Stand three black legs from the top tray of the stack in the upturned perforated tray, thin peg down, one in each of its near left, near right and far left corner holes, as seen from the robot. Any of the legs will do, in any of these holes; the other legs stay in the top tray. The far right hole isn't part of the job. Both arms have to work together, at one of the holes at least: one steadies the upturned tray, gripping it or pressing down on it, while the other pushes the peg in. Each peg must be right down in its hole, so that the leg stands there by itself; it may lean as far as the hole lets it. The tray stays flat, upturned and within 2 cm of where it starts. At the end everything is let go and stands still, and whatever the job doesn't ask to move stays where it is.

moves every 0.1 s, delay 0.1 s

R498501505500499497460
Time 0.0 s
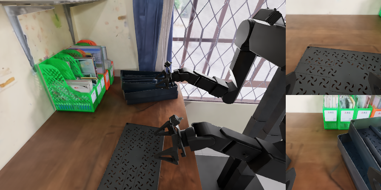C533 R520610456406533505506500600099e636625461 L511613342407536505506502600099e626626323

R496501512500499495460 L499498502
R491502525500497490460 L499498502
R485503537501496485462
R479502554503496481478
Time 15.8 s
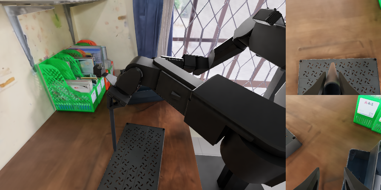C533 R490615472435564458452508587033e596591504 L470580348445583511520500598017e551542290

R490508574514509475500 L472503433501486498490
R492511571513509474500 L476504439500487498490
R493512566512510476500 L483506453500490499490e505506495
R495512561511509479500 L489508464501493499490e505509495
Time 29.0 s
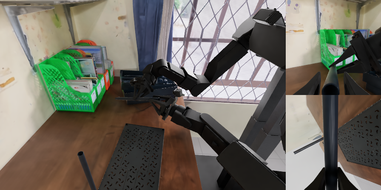C533 R492605400453550427551582524016e578608453 L511595390417480552553500585017e578599296

L499501500500500500484
L499501500500500500484
L498501500500500499484
hold
hold
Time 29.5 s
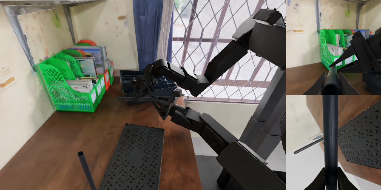C533 R492605400453550427551582524016e578608453 L511595390417480552553500584017e578599296

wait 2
R500501500500500500514
R500501500500500500514
R501501500500500500512
hold
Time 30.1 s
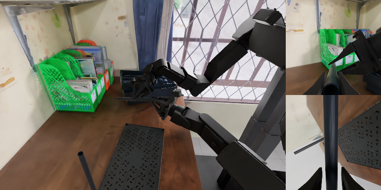C533 R491605400453550427551582524027e578608454 L510595390417480552553500585017e578598296

L502499501
L502499501
hold
R502501501
R502499503
R506494512501500500500
R510489521502499501500
R511489537506495503500 L501499493498499497490
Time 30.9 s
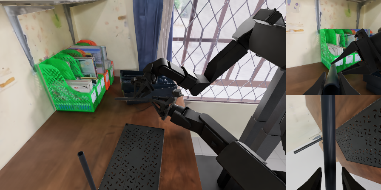C533 R493603404454551428552582525027e579606459 L510595390417480552553500585017e578598295

R511493547509492503500 L501498485497498494490
R505502560515489503500 L502492467495498489490
R500503564518485505500 L500489448491496485490
R497510567520484504500 L498480430488493484490
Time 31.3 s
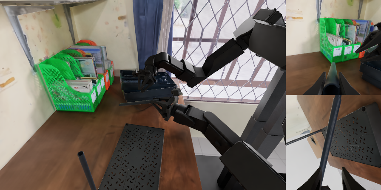C533 R498603424465561429540578548027e580599479 L511597382414501551551496586017e580592288

R498518569520484501500 L500476430489494480490
R498520569520484500500 L503473432489495480490e520450452
R497518570520485501500e502454542 L501472429488494482490e523448456
R496517571521485502500e502454537 L500476430489493480490
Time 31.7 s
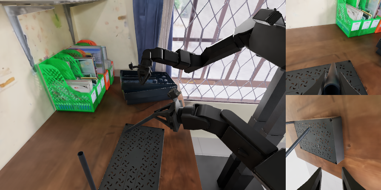C533 R498608446479576438521565573027e581585497 L512593359417536543543493590017e585576272

R498517574521485502500 L499476428487493481490
R497518573521486502500 L497474427487493481490
R499519571520486501500 L497478425486492480490
R498515565518488501500e496467512 L493482429488491484490
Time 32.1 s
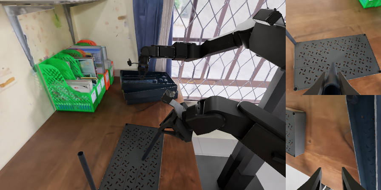C533 R498615472489590457495542590027e581571508 L515588335434569530537494593017e592556260

R498511559515491501500e495468510 L493486436490491486490
R500506543511494500500 L497495451493493490490e514487493
R499505529507498500500 L496499464496495495490e512493495
R499503514504499500500 L501506475498496497490
